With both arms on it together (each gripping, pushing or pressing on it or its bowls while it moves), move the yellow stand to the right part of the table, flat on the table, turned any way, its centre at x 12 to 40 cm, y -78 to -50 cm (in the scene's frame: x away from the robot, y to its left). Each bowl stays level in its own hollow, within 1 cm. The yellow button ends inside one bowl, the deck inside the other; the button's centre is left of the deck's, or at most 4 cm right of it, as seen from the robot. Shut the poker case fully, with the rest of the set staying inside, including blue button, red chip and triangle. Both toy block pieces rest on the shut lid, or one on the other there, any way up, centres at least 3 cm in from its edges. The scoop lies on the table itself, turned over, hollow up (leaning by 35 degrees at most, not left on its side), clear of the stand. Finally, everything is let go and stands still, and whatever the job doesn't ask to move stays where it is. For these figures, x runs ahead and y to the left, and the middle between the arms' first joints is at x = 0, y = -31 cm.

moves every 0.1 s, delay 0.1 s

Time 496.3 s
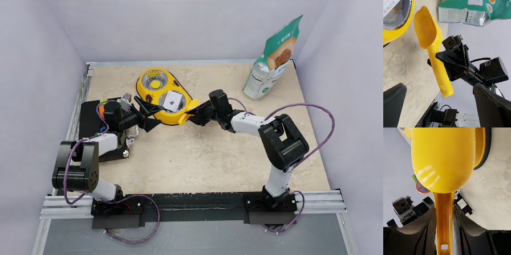C562 R493715380432555547525579444020 L469708374575522562519402511085

R506442507547475528490 L546484465508518482500
R509457495544477522490 L526483480509510488500
R511470488540480517490 L511483487508505492500
R507480485530484511490 L502486491507502495500
R504484484523488507490 L500491491505502497500
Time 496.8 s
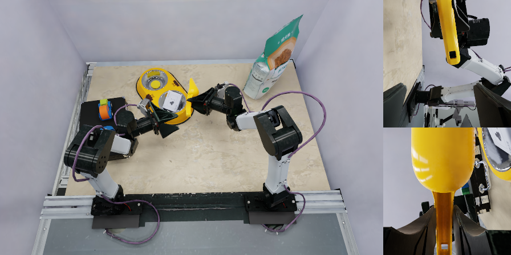C562 R496704387413515546506598479020 L484706366587505548503400505085

R502485486518491504490 L511495497503502498500
R502489488514493503490 L522497502
R503494490512495501490 L533497509
R503496491510496501490 L539494515
R503497491510496501490 L537494518
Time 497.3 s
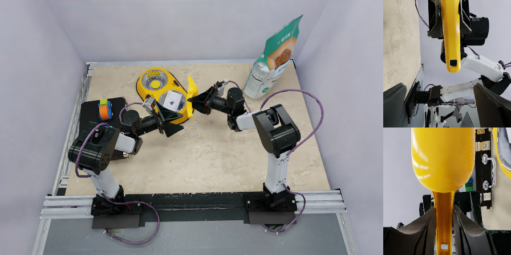C562 R496701386410507543503599488020 L490705367589503545502400503085

R503497491509496501490 L533496518
R503497491509496501490 L521499512
R504497491509496501490 L510499507
R504497491509496501490 L502498502
R503497491509496501490 L501497500
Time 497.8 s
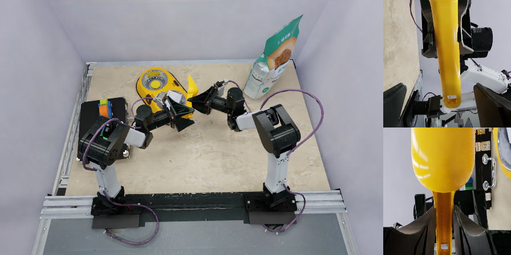C562 R496701386410507543503599489020 L500705372589502546502400502085

R503497491509496501490 L501497499
R503497491509496501490 L501496499
R504497492509496501490 L501496498
R504497492509496501490 L501496498
R503497493508497501490 L501496498
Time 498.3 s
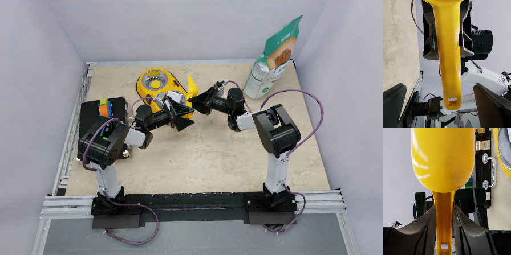C562 R496701385409507542503599490020 L500705372588503547502400502085

R503497495508497501490 L501496498
R503497495507498501490 L501496498
R503497495507498501490 L501496498
R503498496507498501490 L501496498
R503497496507498501490 L501497498
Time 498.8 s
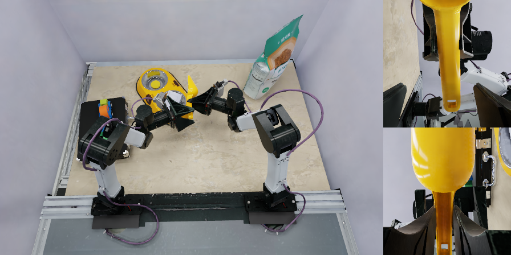C562 R496701384409506541503600491020 L500705372588503547502400503085

R503497496507498501490 L501497498
R503497496507498501490 L501497499
R503497496507498501490 L500497499
R503497496507498501490 L500497499
R503497496507498501490 L500497499
R503497496507498501490 L500498499
R503498497506498501490 L500497499
R502499498505499500490 L500498499
